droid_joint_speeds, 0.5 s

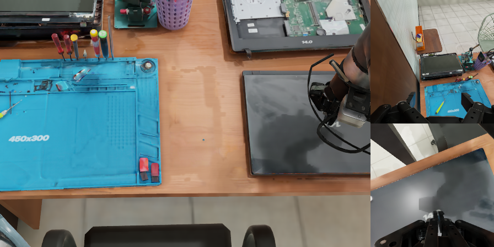R joints 84 -94 138 -133 -90 16, 363 -307 58, 0 0 -100, 38 92 0, 5. L joints -48 -50 -109 -85 66 -137, 378 413 459, 55 -4 -83, -12 -99 -3, 88. Camera -11 22 835, 42 -5 -90, -3 -100 4

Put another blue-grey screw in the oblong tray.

[0.68, 0.35, -0.35, -0.08, -0.03, 0.70, 1.00, 0.00, 0.00, 0.00, 0.00, 0.00, 0.00, 0.00]
